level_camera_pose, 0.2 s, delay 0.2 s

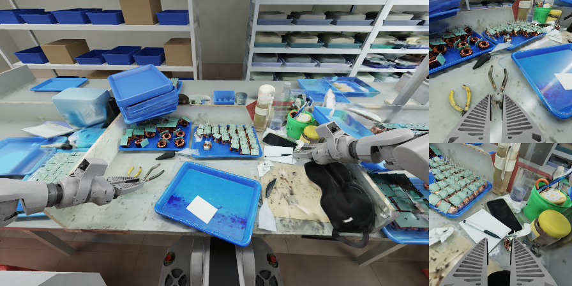R 366 507 531, -18 70 70, 88 -20 43, 47. L -287 536 391, 46 64 61, 80 0 -61, 24. Base. Camera 580, 0 66 75, 100 0 0
R591627383482570570588480543047 L428634348546564561580500439024 B500500500

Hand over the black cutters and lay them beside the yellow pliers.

R595627385486569571590479538049 L428638347546564561580500440000
